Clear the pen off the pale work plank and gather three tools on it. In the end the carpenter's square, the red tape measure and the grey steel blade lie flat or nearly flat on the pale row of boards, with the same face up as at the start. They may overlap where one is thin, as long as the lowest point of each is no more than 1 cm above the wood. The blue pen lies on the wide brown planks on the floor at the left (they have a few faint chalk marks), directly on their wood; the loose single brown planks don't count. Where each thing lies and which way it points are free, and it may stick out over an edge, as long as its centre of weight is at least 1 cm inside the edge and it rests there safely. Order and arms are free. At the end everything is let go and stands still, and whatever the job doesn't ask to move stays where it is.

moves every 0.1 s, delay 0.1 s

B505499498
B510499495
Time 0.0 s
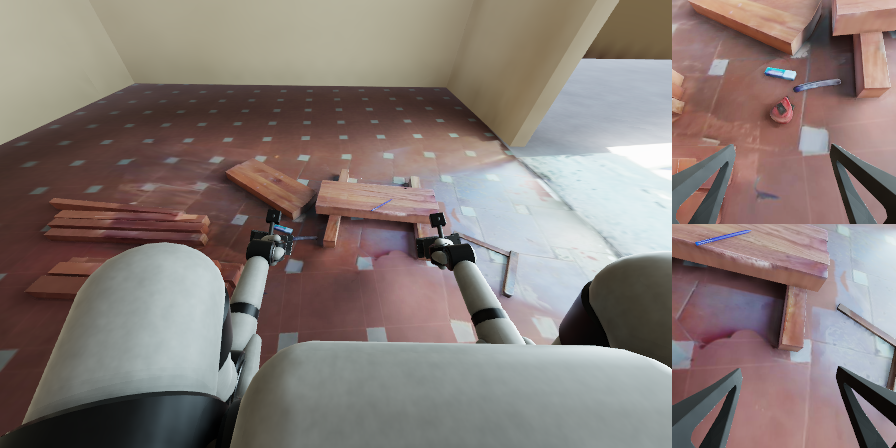C547 R592660376515567573598478500089e580605260 L450660378489568572598518498089e460605263

B515498494
B518497493
B519497493
B519496493
B519497493
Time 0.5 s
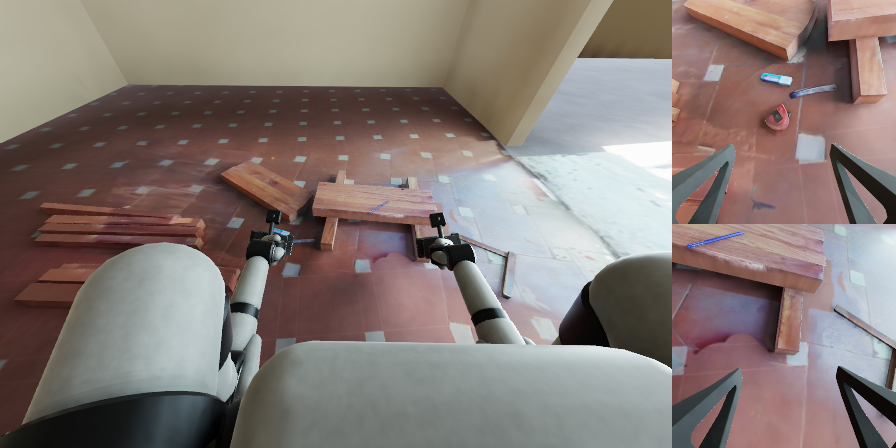C546 R588657380515567573598478500089e576602264 L446657383490568572598518498089e456602266

B519496493
B519497493
B519496492
B519496492
B519496492
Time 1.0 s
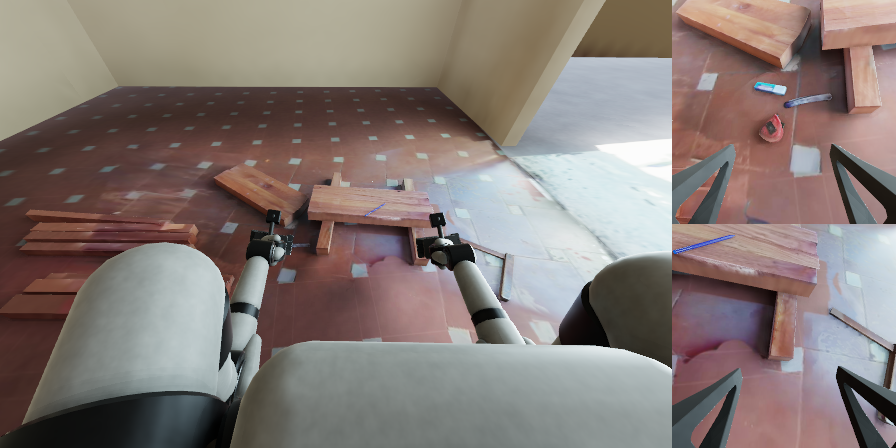C546 R588659380516567573598478499089e575603264 L446659383490568572598518497089e455604267

B519497493
B519497493
B519497493
B519496493
B519496492
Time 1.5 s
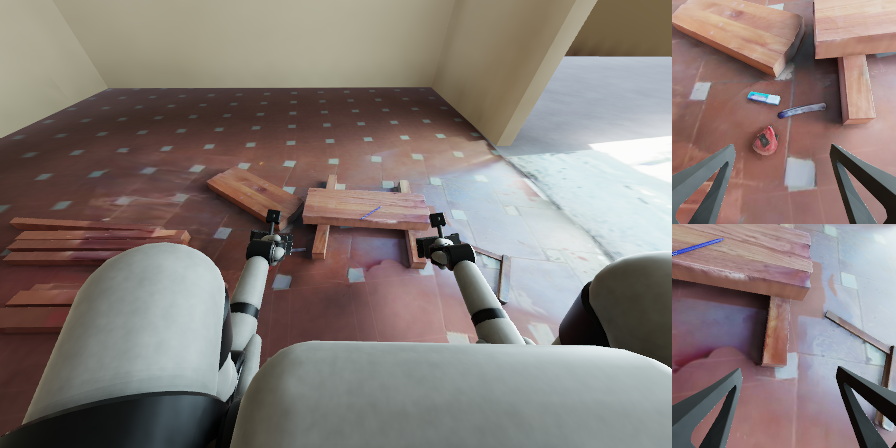C545 R591657382515567573598478500089e578602266 L449657385489568572598518498089e458602268

B519496492
B519497492
B519497493
B519497493
B519496493
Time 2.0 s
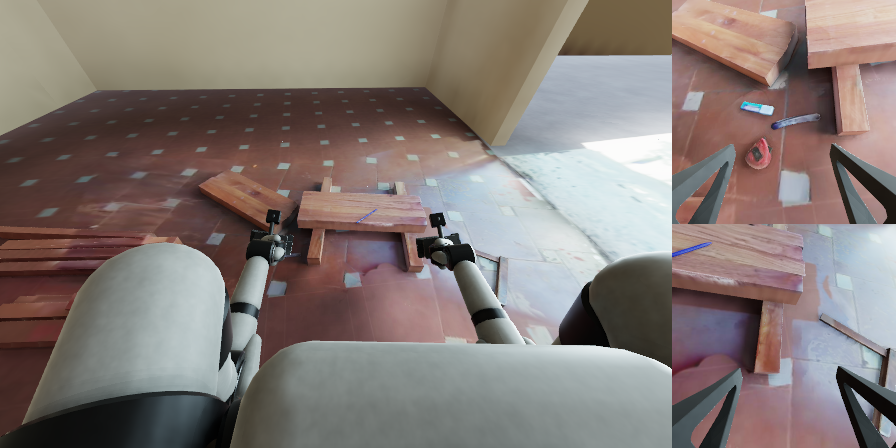C546 R589656381515567573598478500089e577601265 L447657384489568572598518498089e457602267

B518496493
B518496492
B519497492
B519497492
B519497493
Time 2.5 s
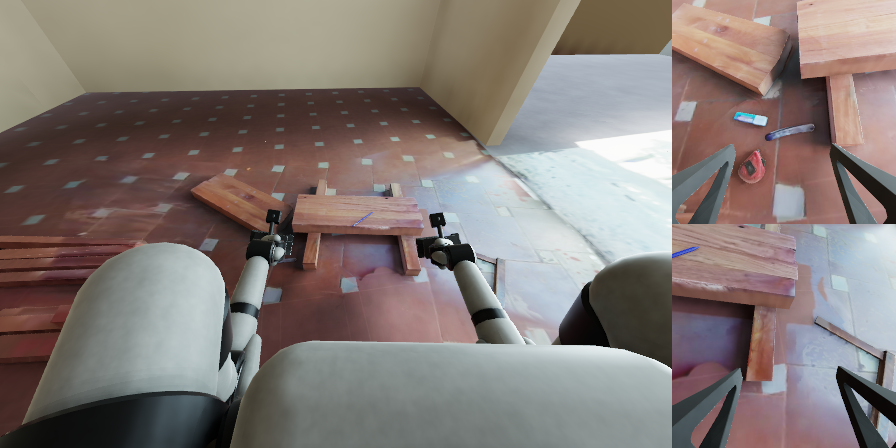C546 R588659381515567573598478499089e576604265 L447659383490568572598518497089e456604267

B519497493
B519496493
B519496493
B519496493
B519497493
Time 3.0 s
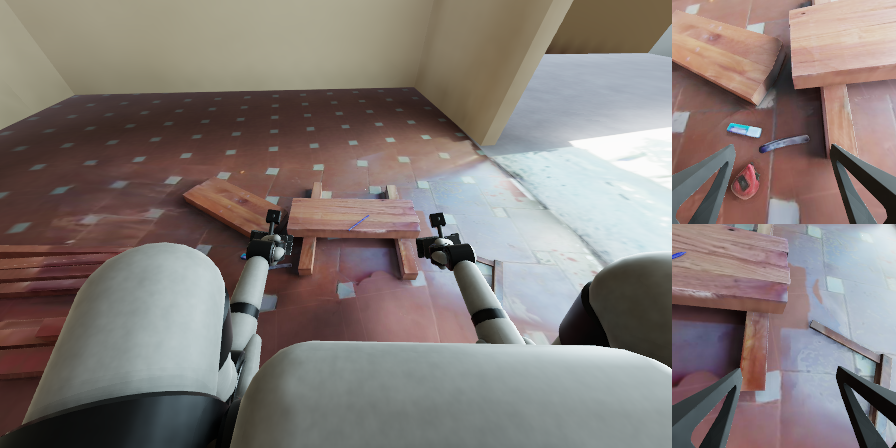C546 R587658381515567573598478500089e575603265 L445658384489568572598518498089e455603267

B519497492
B519497492
B519497492
B519496493
B519496493
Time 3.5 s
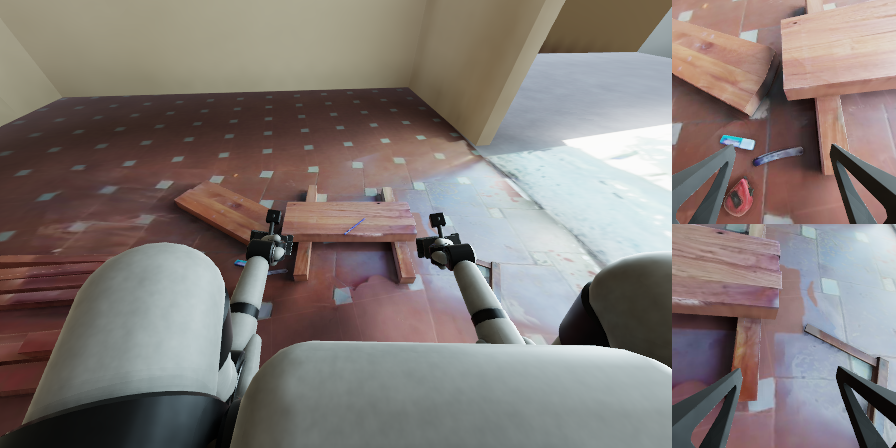C546 R592659385515567573598478499089e580603269 L450659387490568572598518497089e460604271

B519496493
B519497493
B519497492
B519497492
B519497493
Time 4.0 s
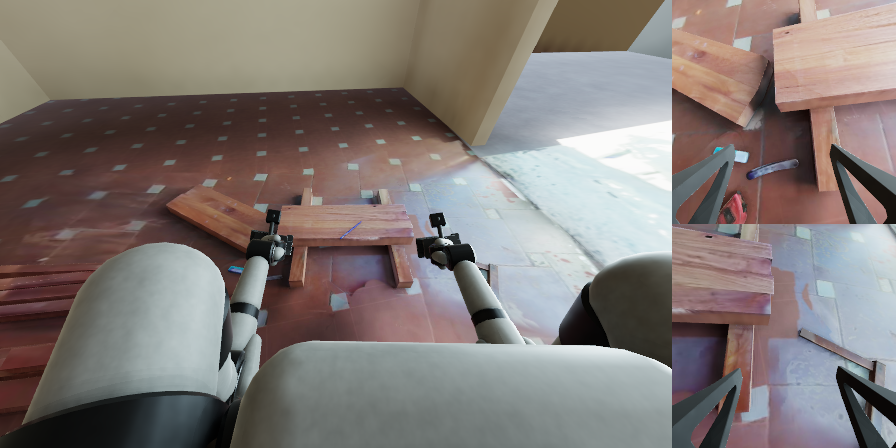C546 R589659380516567573598478499089e576603265 L447659384490568572598518497089e456604268

B519496493
B519496493
B519496493
B519497492
B519497492
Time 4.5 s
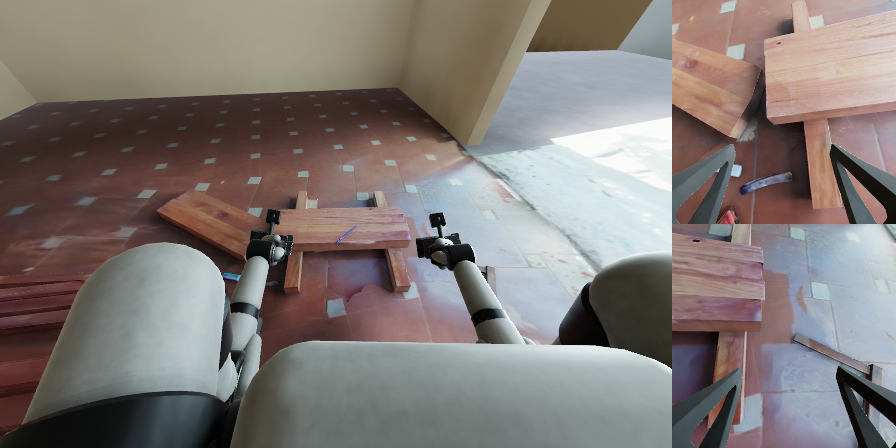C546 R589658381516567573598478499089e575603266 L447658385490568572598518497089e455603269

B519497492
B519497493
B519497493
B519497493
B519497492
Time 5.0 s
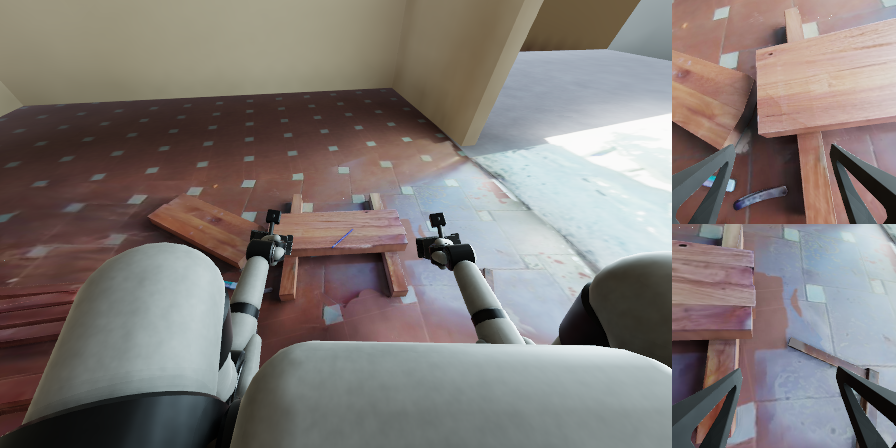C545 R588658382516567572598478498089e574603266 L446658386490568572598518496089e454603270

B519496492
B519496492
B519496493
B519497493
B519497493
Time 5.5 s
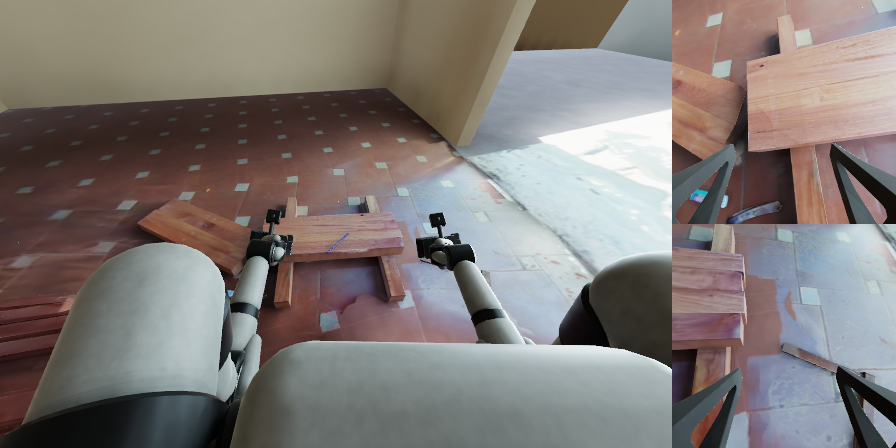C546 R591656381516567573598478499089e578600265 L449656385490568572598518497089e458601268

B519497493
B519497493
B519497492
B519497492
B519497492
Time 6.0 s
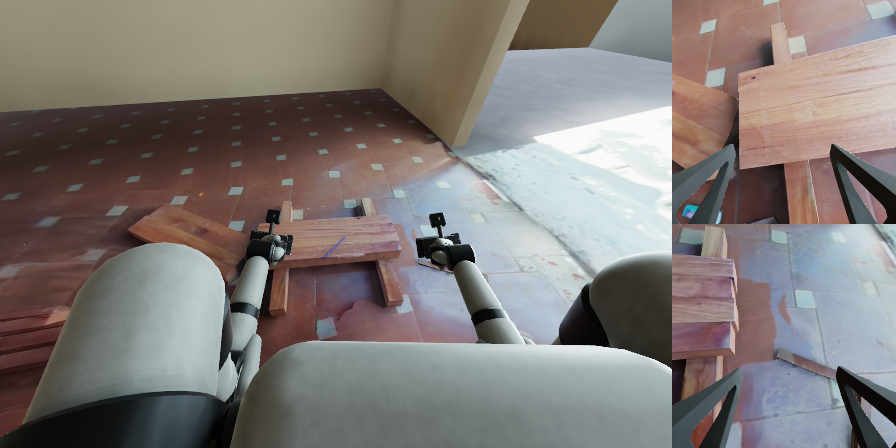C546 R589658382515567573598478500089e576603266 L447658385489568572598518498089e456603268

B519496493
B519496493
B519496493
B519497493
B519497493
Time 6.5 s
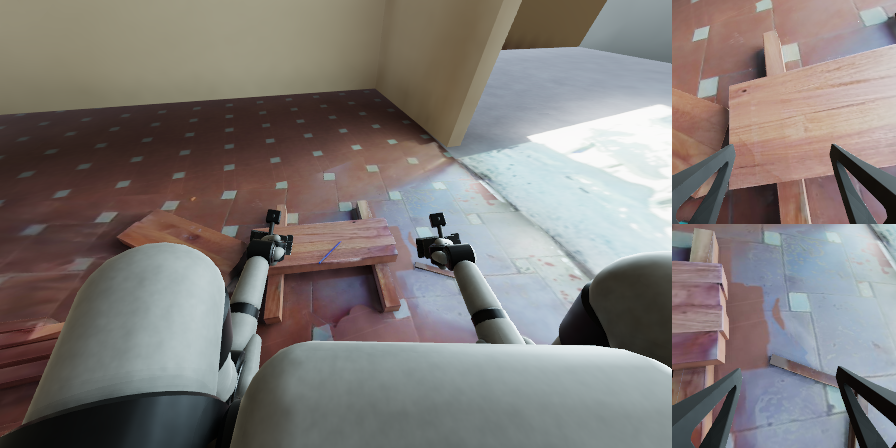C546 R586660379515567573598478500089e573605263 L444660381489568572598518498089e453605265

B519497493
B519497492
B519497492
B519497492
B520497493
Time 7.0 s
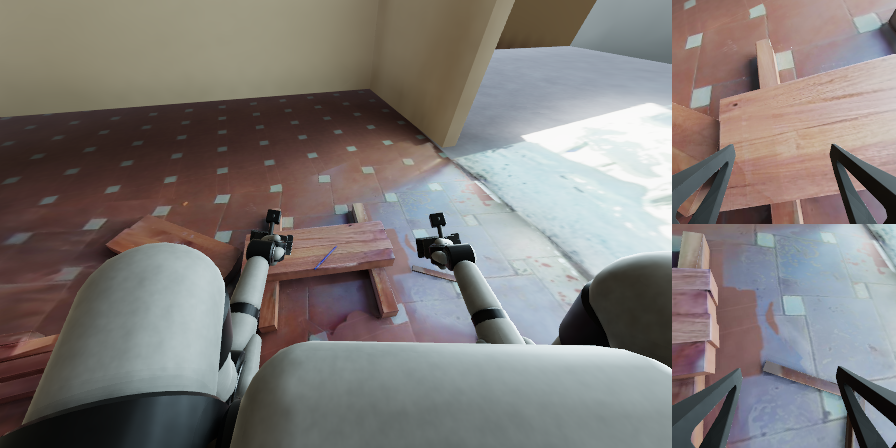C547 R589660381514567573598478501089e578605265 L447661381488568572598518499089e458605265

B520497493
B520497493
B519496493
B519496493
B519496492
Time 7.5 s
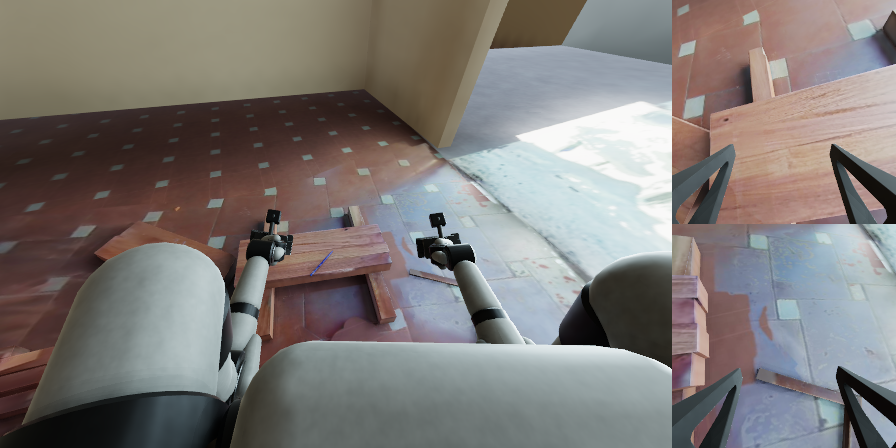C546 R587660380516567573598478499089e574604264 L445660383490568572598518497089e454605267

B519497492
B519497492
B519497493
B519497493
B519497493
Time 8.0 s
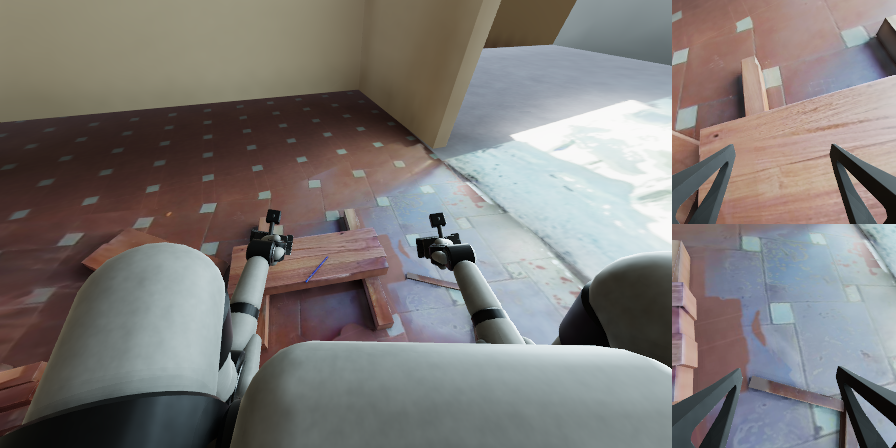C546 R589661383515567573598478500089e576606267 L447662385489568572598518498089e456606269

B519497492
B519497492
B519497493
B519497493
B519497493
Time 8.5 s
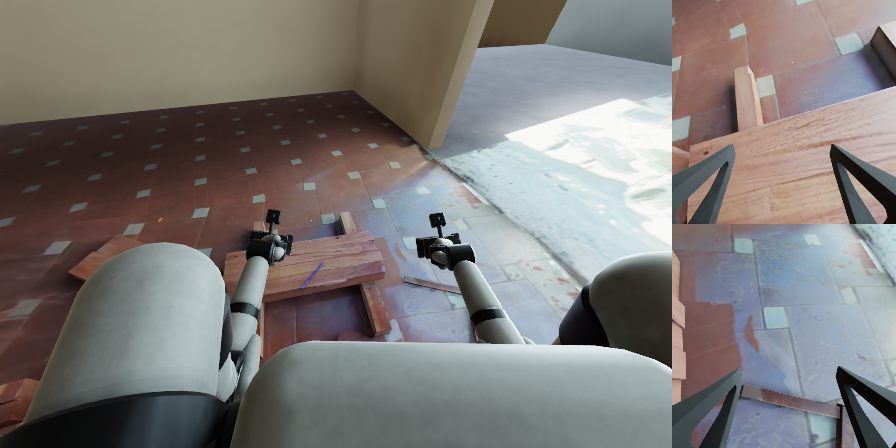C546 R588658380515567573598478500089e576603264 L447658383489568572598518498089e456603266

B519497493
B519497492
B519497492
B515497495
B510498497
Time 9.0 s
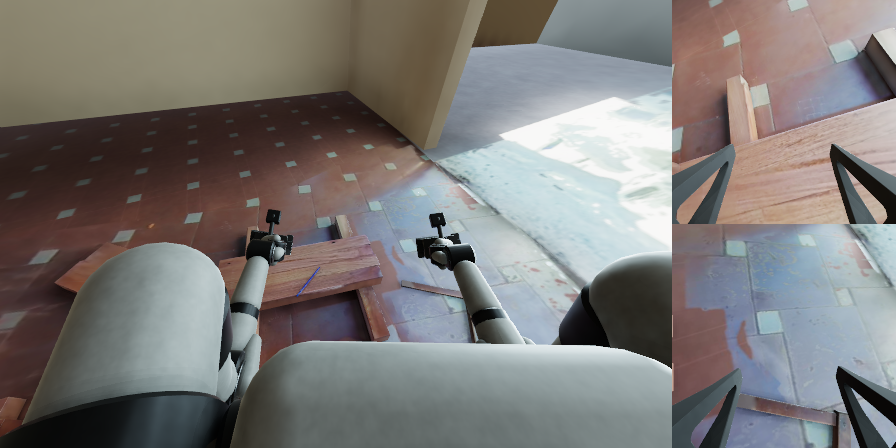C547 R586659382516567573598478499089e573604265 L444660385490568572598518497089e452604268

B505499499
hold
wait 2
L503501496499502500494
L506502491498504500494
L514506481495507499479
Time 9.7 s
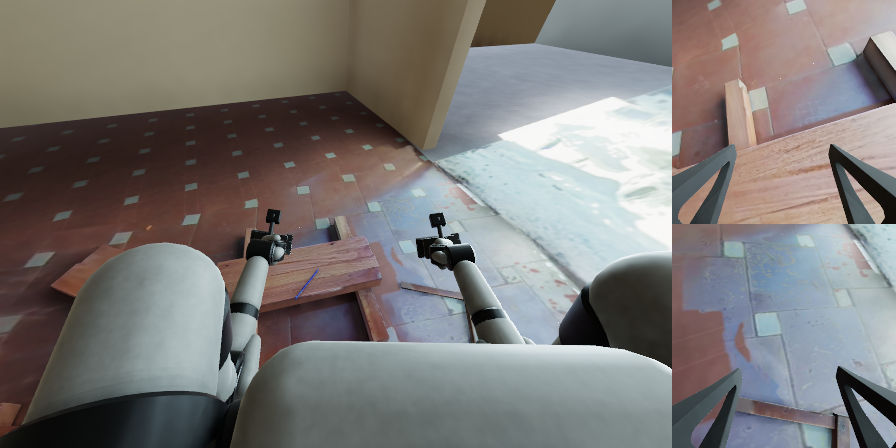C547 R590662376515567573598478500089e577607260 L448662378490568573598518497085e457607261

L522514472493509498482
L520514475494508498492
L519514475495507499487
L521512474495508499487
L523513474495508498492
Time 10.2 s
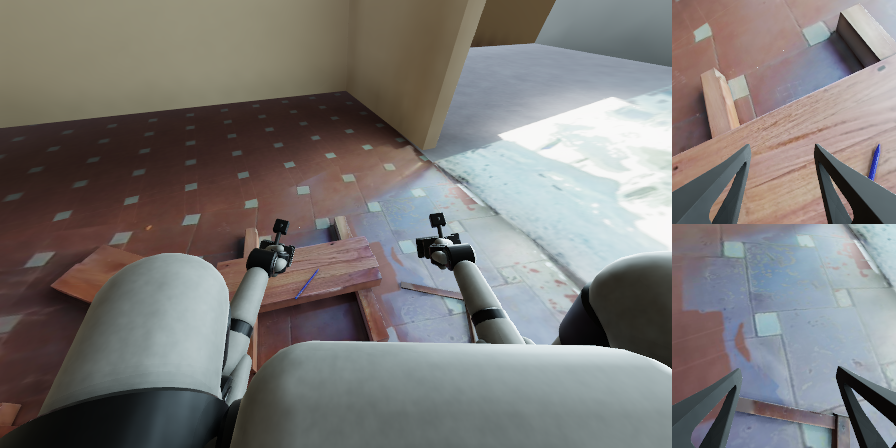C547 R590662376515567573598478500089e577607260 L457666367500573568597516483055e453609253

L521516472494508498486
L522515471494509498486
L521514474495508497493
L518515475495508498500
L516515477495508498500
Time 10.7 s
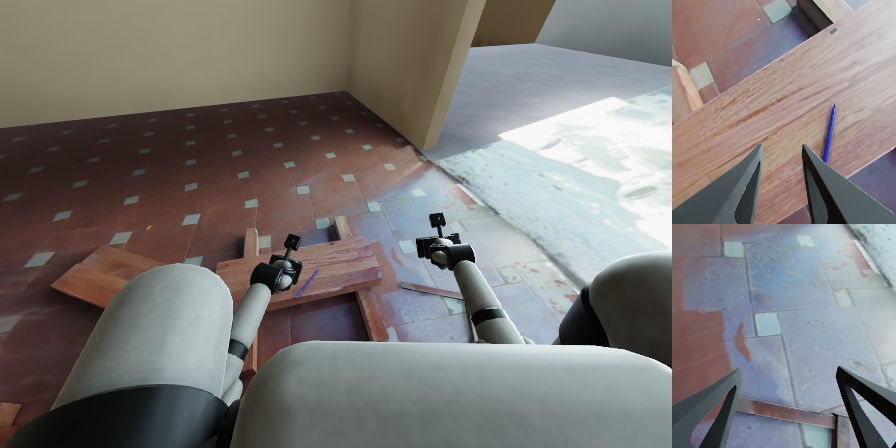C547 R590662376515567573598478500089e577607260 L467672355511579561594511469036e450609246

L515513480496507498500
L511510484497505498500
L509505490498503499500
L507505493499503499500
L506506493499503499500
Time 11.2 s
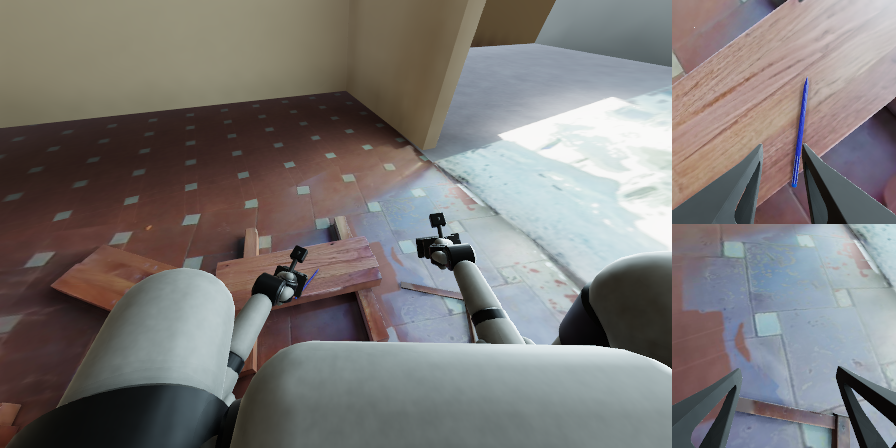C547 R590662376515567573598478500089e577607260 L472678347517582555591507460036e448608242

L505508492498503499500
L505508493498503499500
L504508493498503499500
L503507493
L503507494499502499500
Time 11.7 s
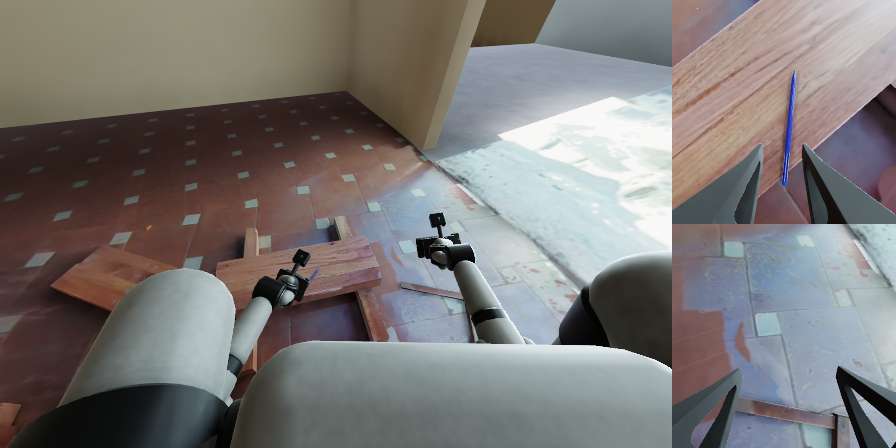C547 R590662376515567573598478500089e577607260 L474680345521582553590505457036e447608242

L503507494
L501506495
L501503497
L501502497
L501502498
L502502498
L502502498
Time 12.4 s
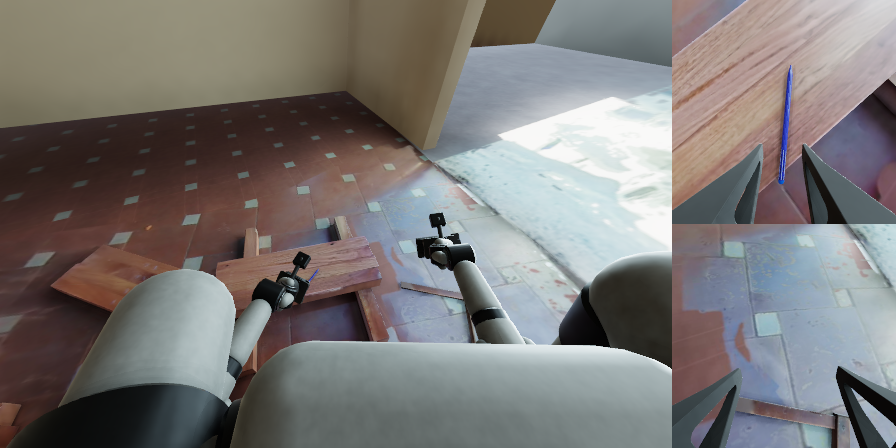C547 R590662376515567573598478500089e577607260 L474681343522582552589504455036e447608242

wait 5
L500501500
L499503501
L499505501
L499506502500501500500
L501505503
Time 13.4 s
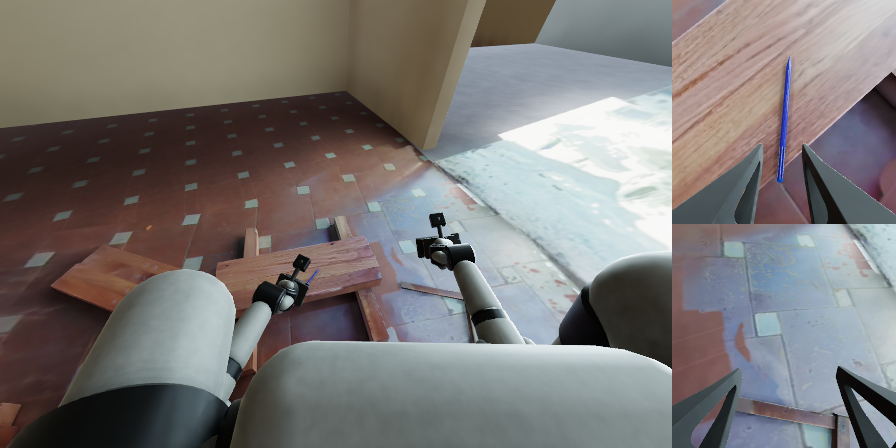C547 R590662376515567573598478500089e577607260 L474684342522583551589504455036e447608242

L500504504
L501502504
L501502503
L501501503
L500501504
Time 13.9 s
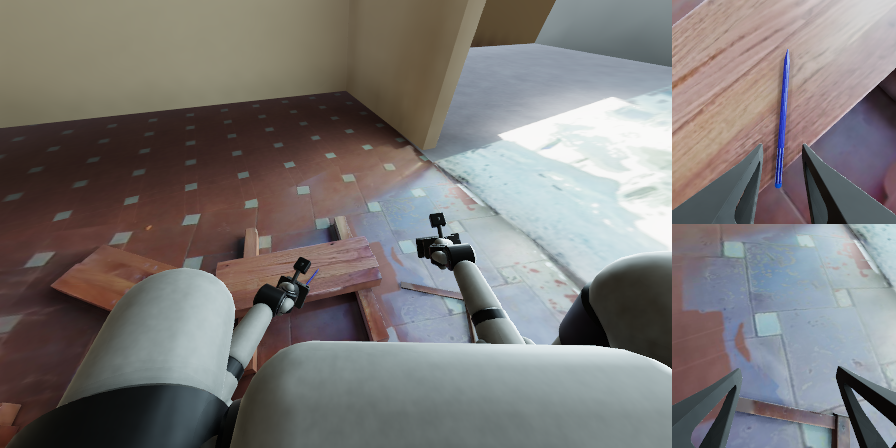C547 R590662376515567573598478500089e577607260 L474687342523583551589504454036e448608242

L500500504
L501499504
L501499503
L501500503
L500500503
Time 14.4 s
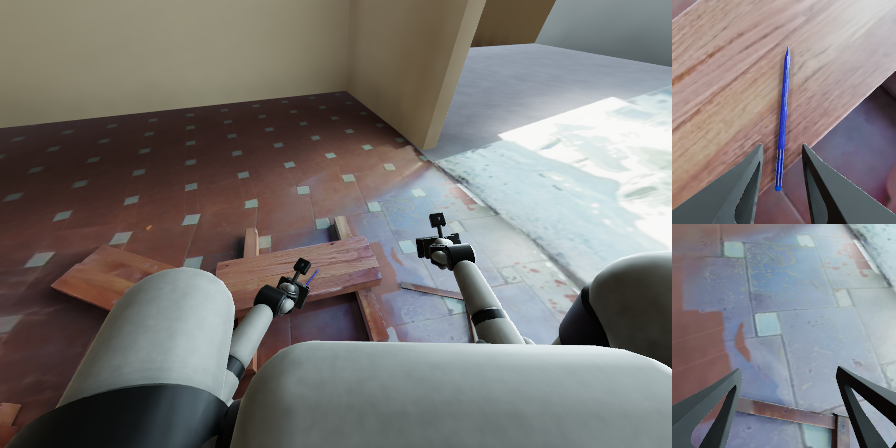C547 R590662376515567573598478500089e577607260 L474688342523583551589504454036e448608243

L500500503
L501500504
L500500500
hold
hold
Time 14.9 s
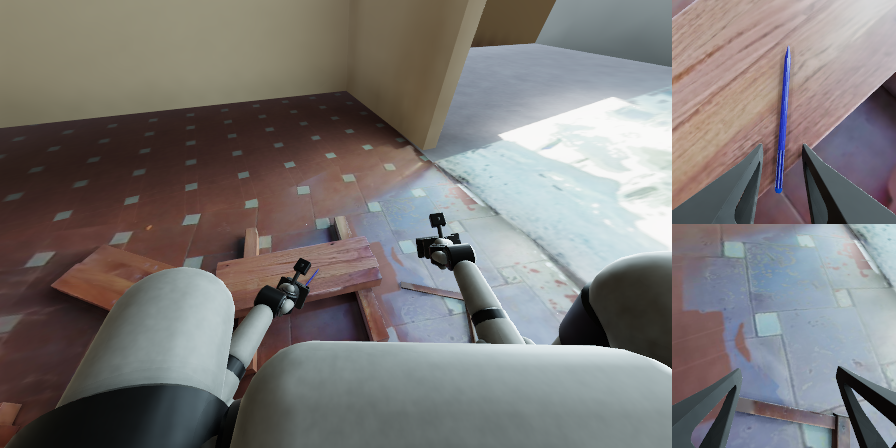C547 R590662376515567573598478500089e577607260 L474689342523583551589504454036e448608243

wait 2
L500500501
L500500501500500500495
L500500501500500500495
L500500501500500500491
L499500501500500500491
L500500501500500500491
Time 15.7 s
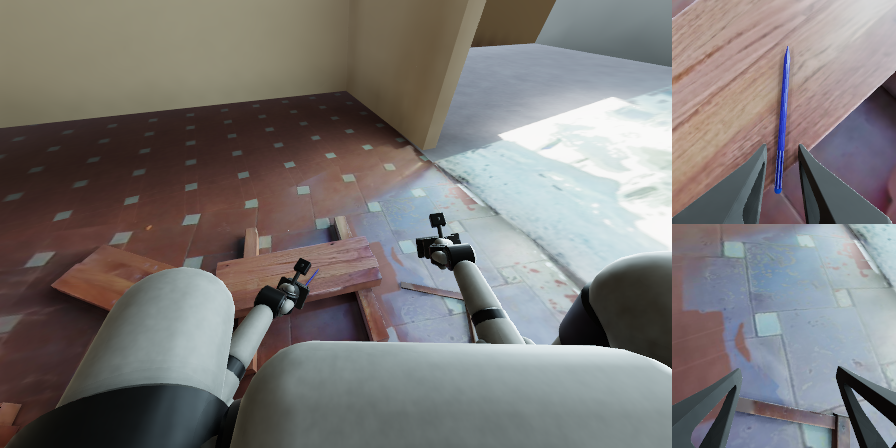C547 R590662376515567573598478500089e577607260 L474689342523583551589504454027e448608243

L499500500500500500491
L500499500500500500491
L499499500500500500491
L500499500500500500493
L500499500500500500495
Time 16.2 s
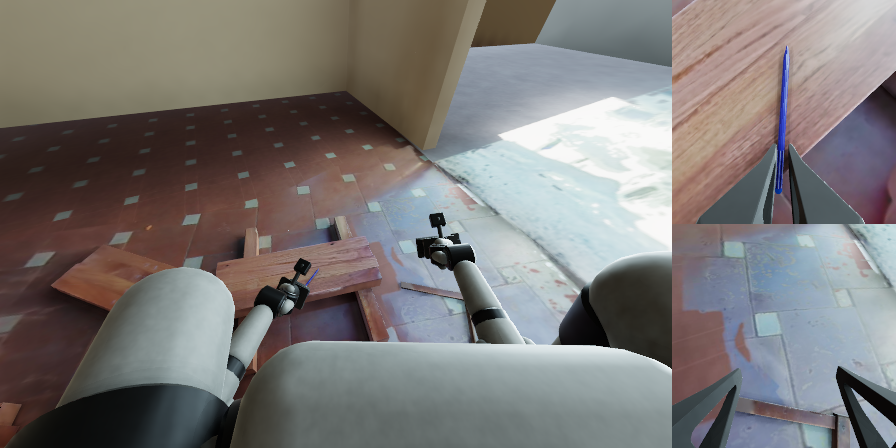C547 R590662376515567573598478500089e577607260 L474689342523583551589503454009e448608243

L500499500500500500495
L500500500500500500495
L500500500500500500495
L500500500499500500495
L500496500500500500506
L500493499
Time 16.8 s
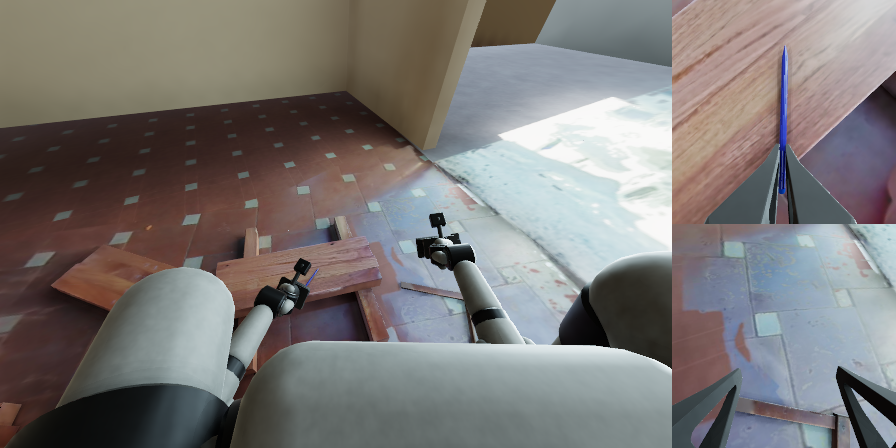C547 R590662376515567573598478500089e577607260 L474689342523583551589504454005e448608243

L500488500
L500487498
L498484499
L497482500
L497489500
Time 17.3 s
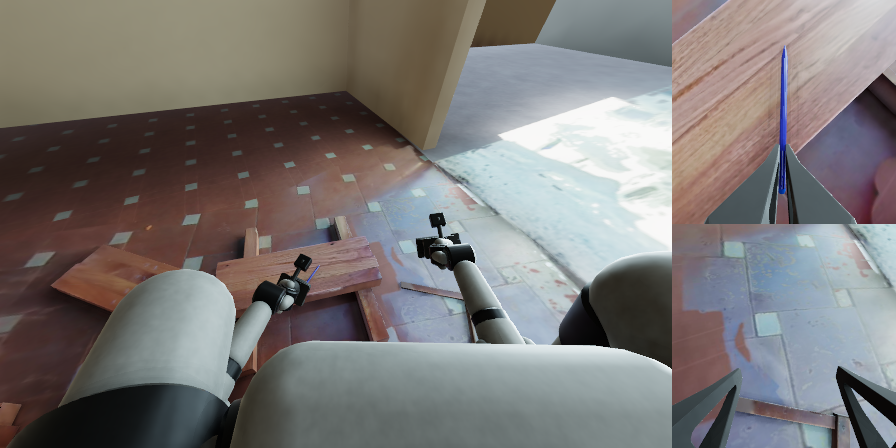C547 R590662376515567573598478500089e577607260 L476683342524583551588503453006e446608241

L498497499
L498501498
L498501499
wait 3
L494495502500497500500
L489491504501495500500
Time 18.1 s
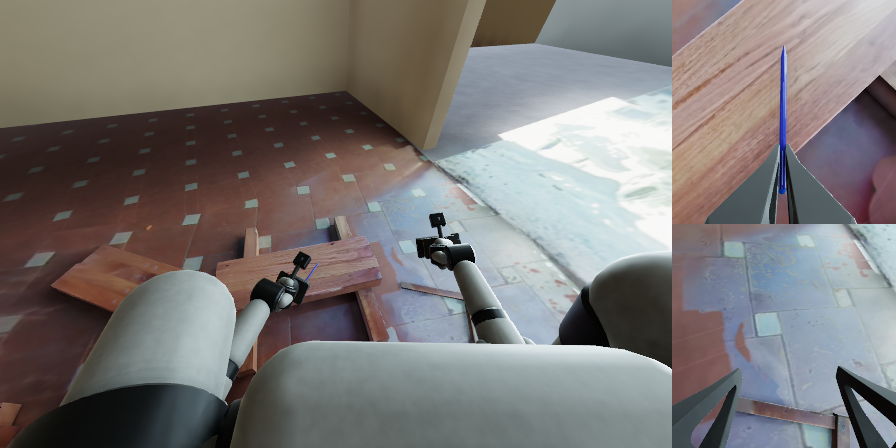C547 R590662376515567573598478500089e577607260 L474680342523583551589503454006e445607241

L479489506501494500500
L471491505500494500500
L467492506499494500500
L468494504499494499500
L469496503499495498500
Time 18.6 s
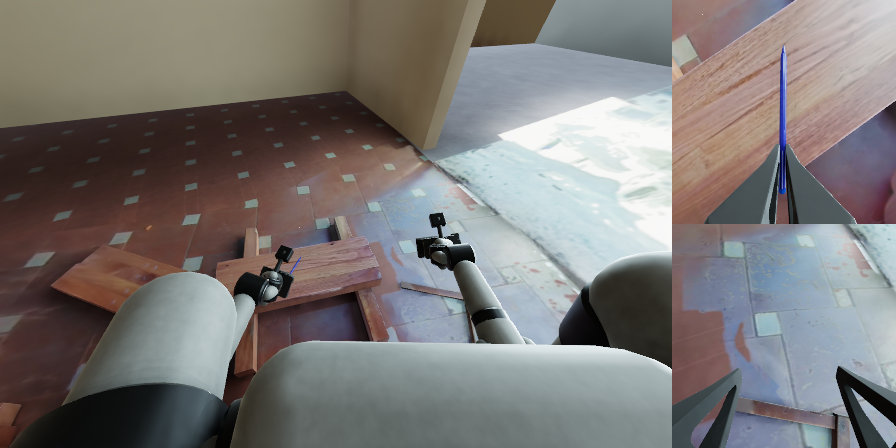C547 R590662376515567573598478500089e577607260 L462676345516583554593505464006e444607240

L466497502498495499500
L478500500498496499500
L478500500499496499500
L472500500499495498500
L463500499498494499500
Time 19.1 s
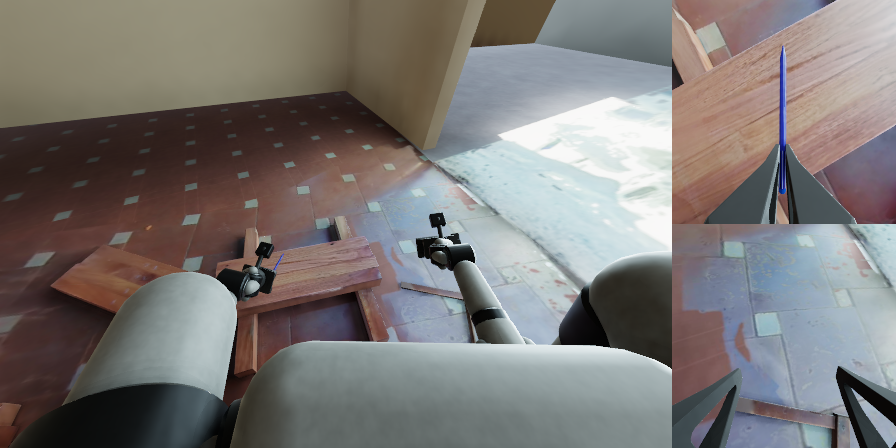C547 R590662376515567573598478500089e577607260 L445674346512583554597503474006e441605240

L477501499498496499500
L478500500499496498500
L472501498499494498500
L463501497498493499500
L479501499499496499500
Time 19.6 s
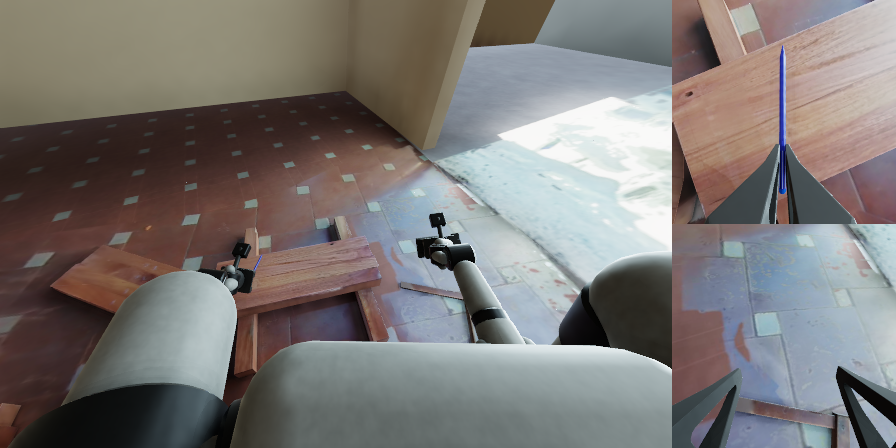C547 R590662376515567573598478500089e577607260 L429674345507585552599501485006e440604241

L478501498499496499500
L472503495499494499500
L463503494499492499500
L477501497499495499500
L479502497500495499500
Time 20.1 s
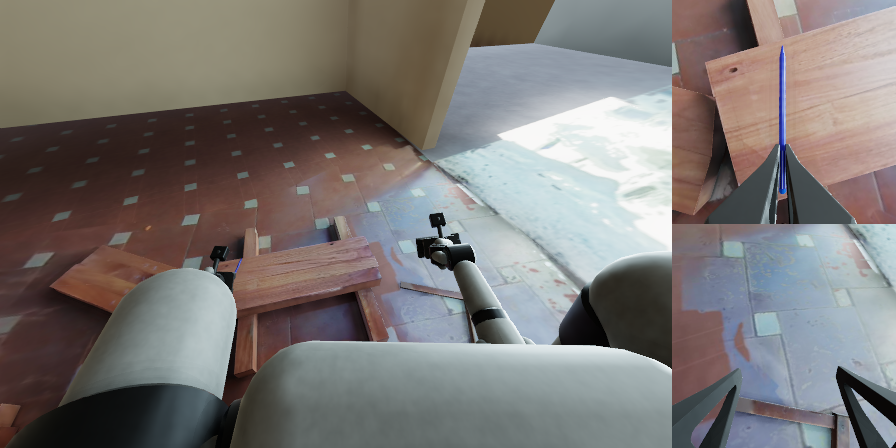C547 R590662376515567573598478500089e577607260 L415676342501586550600501496005e438603242

L474504494500494499500
L465505491500492499500
L480503496500495499500
L480503495501495499500
L475506492501493499500
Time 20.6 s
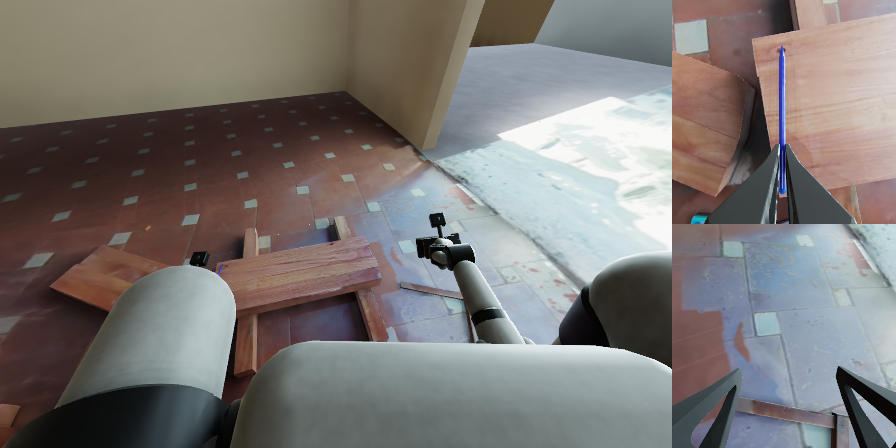C547 R590662376515567573598478500089e577607260 L401678338495588548600501507005e437602244

L468509487500491500500
L482506493501494499500
L483506494502494500500
L477508490502492500500
L472513483501490500500
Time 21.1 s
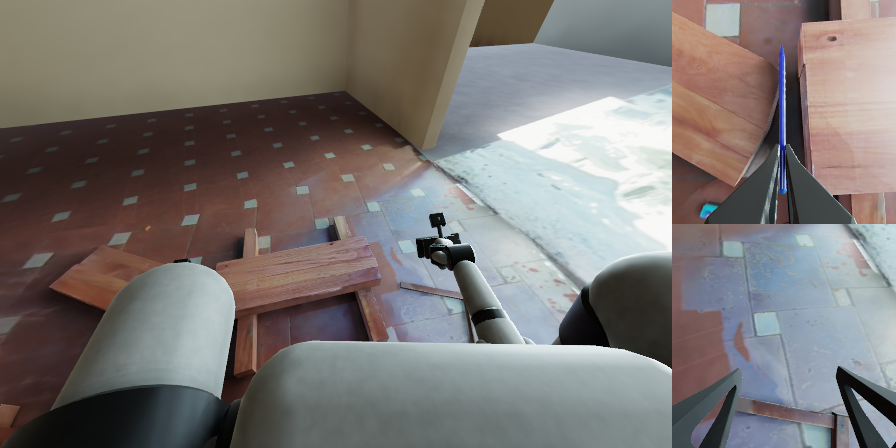C547 R590662376515567573598478500089e578607260 L387682332489587548598501521006e437602246

L481508490501493501500
L485509491502493501500
L482513488503491502500
L476518480503488502500
L487514487502492501500
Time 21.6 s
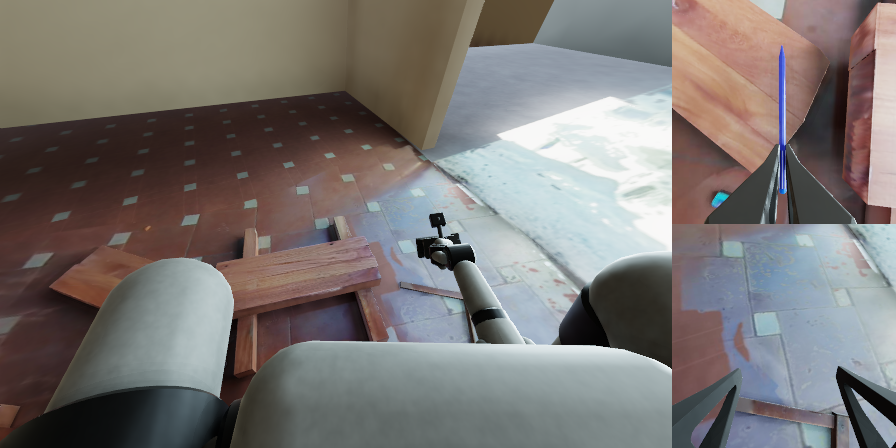C547 R590662376515567573598478500089e577607260 L375688324479586547593503537006e438602248

L494514491503494501500
L494512496504494503500
L493515491503493502500
L496514493503494501500
L496509497503496502500
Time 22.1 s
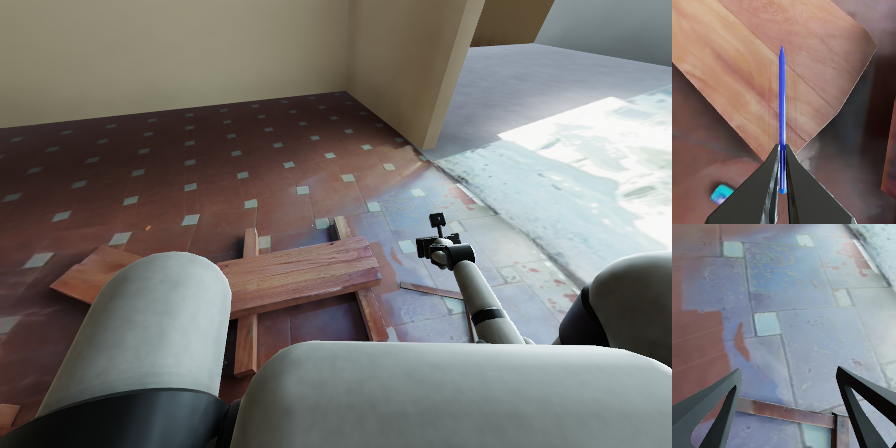C547 R590662376515567573598478500089e578607260 L370696317471584546588504548006e440602252

L497504501502497502500
L500505502
L501506502502499501500
L502506502502499500500
L504507503501499500500
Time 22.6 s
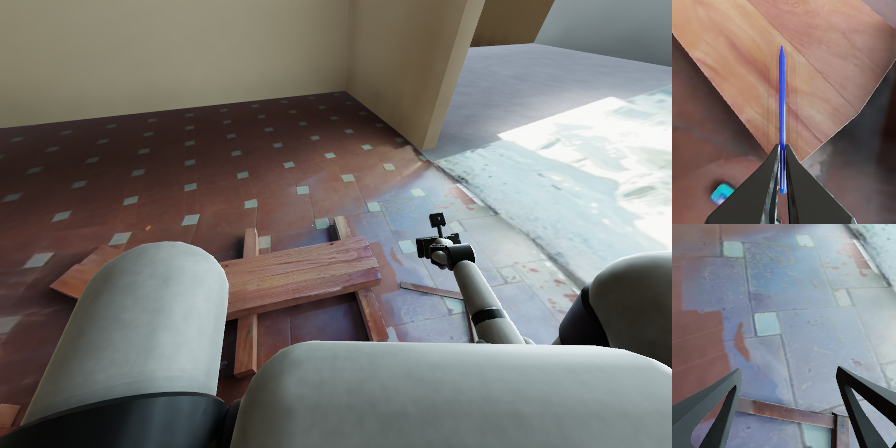C547 R590662376515567573598478500089e578607260 L368699314466582546584504554006e440600258

L504506505
L503505506
L502504504
L502502504e500498505
L502501505
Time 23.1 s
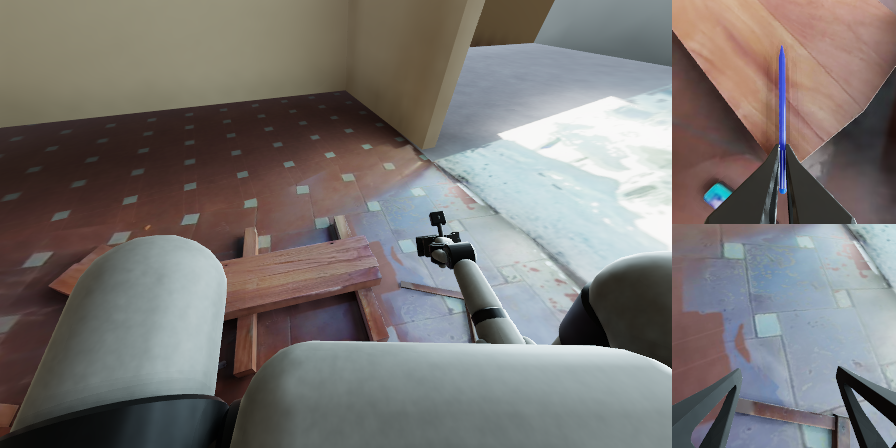C547 R589661376515567573598478500089e578607260 L368700314465582546583504555006e439598261

L503501505
L503501504
L503501502
L503501502
L502503499e498496504
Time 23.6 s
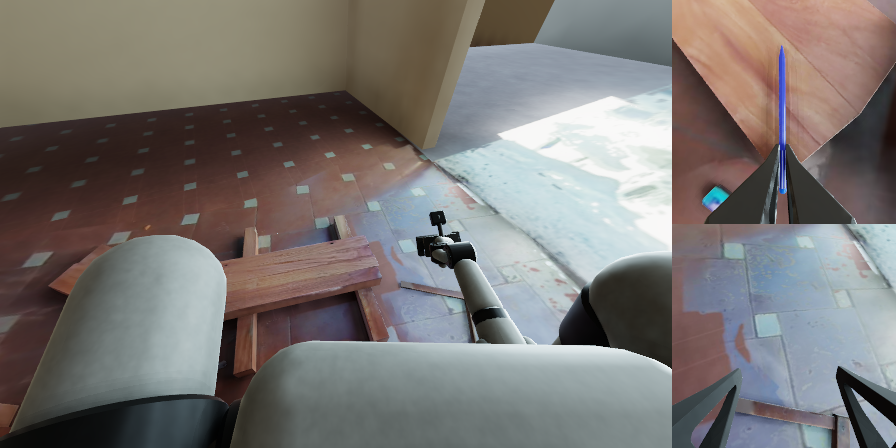C547 R589660376515567573598478500089e578607260 L369699316465581547584504554006e440598262

L500503497e496494507
L500499502e496497502
L498496507
L496498499
L495499497
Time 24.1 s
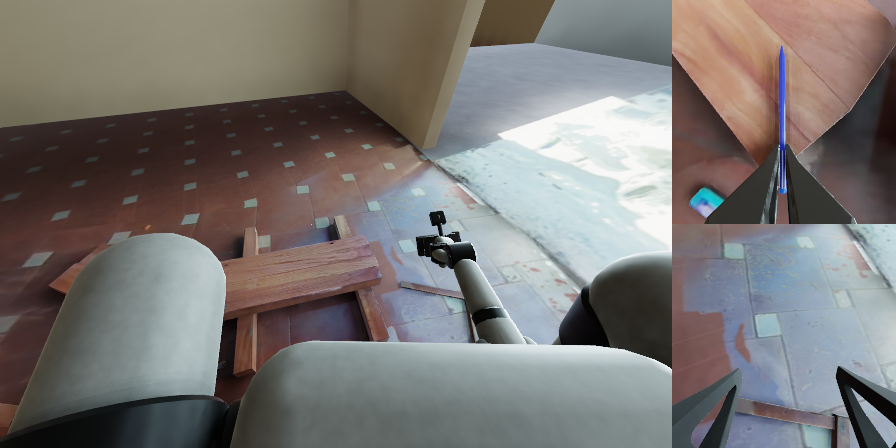C547 R589660376515567573598478500089e578607260 L371701316468582548584502554006e440598263

L501502498
L501503497
L501502499
hold
hold
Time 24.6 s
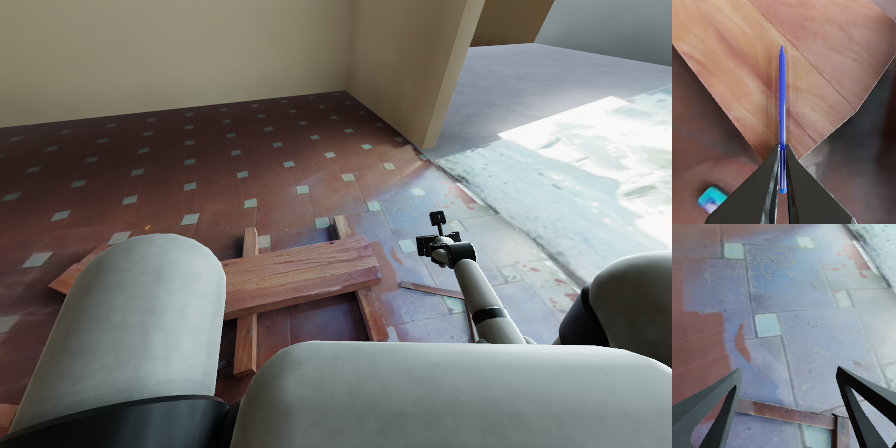C547 R589660376515567573598478500089e578607260 L370700315466582547584504554006e440598262

hold
hold
hold
hold
hold
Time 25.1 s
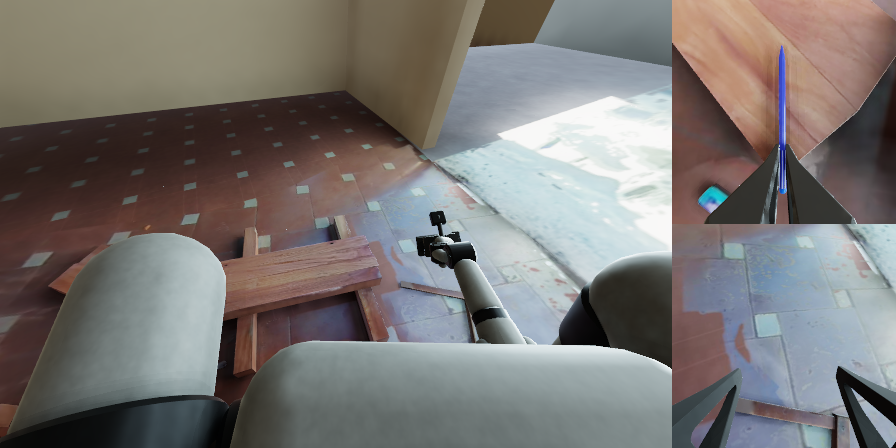C547 R589660376515567573598478500089e578607260 L369700315466581547584504554006e439598263

hold
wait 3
L500501500501499500520
L500501500501499500520
L501501499500500500513
Le502504496
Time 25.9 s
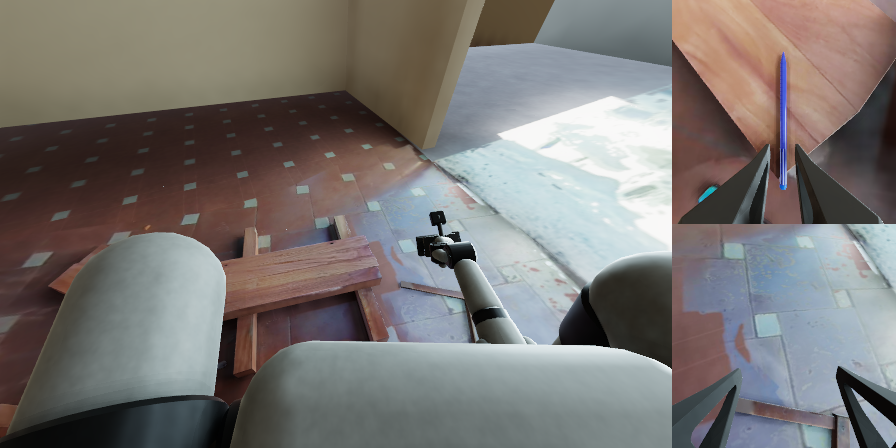C547 R589660376515567573598478500089e578607260 L369700315466581547584504555024e439597263

Le502504496
hold
L501502499
L501493499
L500485499
